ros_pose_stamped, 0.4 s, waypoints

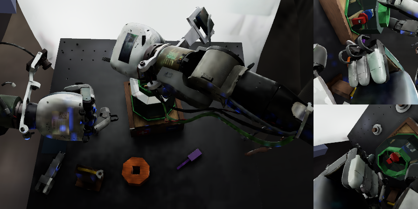R 519 -8 143, -14 13 -98, -61 -80 -2, 69, tips 37 119 69, 41 24 77, 23 74 2, 36 73 -13, 47 71 -29. L 480 117 74, 24 -38 -90, -23 -92 33, 36, tips 34 -103 78, 32 -39 80, 25 -73 17, 41 -70 5, 56 -67 -8. Camera 165 -14 701, 46 -1 -89, -2 -100 0
right_pose: {position: {x: 0.5193, y: -0.0081, z: 0.1426}, orientation: {x: -0.943, y: 0.318, z: 0.088, w: 0.039}}
right_gripper: {position: 0.0692}
right_thumb: {thumb_x: 0.0369, thumb_y: 0.1190, thumb_z: 0.0694}
right_index: {index_x: 0.0409, index_y: 0.0240, index_z: 0.0768}
right_middle: {middle_x: 0.0228, middle_y: 0.0741, middle_z: 0.0019}
right_ring: {ring_x: 0.0359, ring_y: 0.0730, ring_z: -0.0130}
right_little: {little_x: 0.0472, little_y: 0.0709, little_z: -0.0290}
left_pose: {position: {x: 0.4802, y: 0.1166, z: 0.0741}, orientation: {x: 0.969, y: -0.091, z: 0.139, w: 0.181}}
left_gripper: {position: 0.0363}
left_thumb: {thumb_x: 0.0340, thumb_y: -0.1028, thumb_z: 0.0776}
left_index: {index_x: 0.0319, index_y: -0.0389, index_z: 0.0799}
left_middle: {middle_x: 0.0255, middle_y: -0.0732, middle_z: 0.0168}
left_ring: {ring_x: 0.0407, ring_y: -0.0698, ring_z: 0.0048}
left_little: {little_x: 0.0564, little_y: -0.0667, little_z: -0.0076}

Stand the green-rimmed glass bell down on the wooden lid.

right_pose: {position: {x: 0.5176, y: -0.0081, z: 0.1613}, orientation: {x: -0.942, y: 0.320, z: 0.095, w: 0.035}}
right_gripper: {position: 0.0748}
right_thumb: {thumb_x: 0.0371, thumb_y: 0.1182, thumb_z: 0.0694}
right_index: {index_x: 0.0410, index_y: 0.0247, index_z: 0.0767}
left_pose: {position: {x: 0.4415, y: 0.1454, z: 0.1093}, orientation: {x: 0.971, y: -0.115, z: 0.138, w: 0.157}}
left_gripper: {position: 0.0432}
left_thumb: {thumb_x: 0.0339, thumb_y: -0.1030, thumb_z: 0.0776}
left_index: {index_x: 0.0320, index_y: -0.0395, index_z: 0.0797}
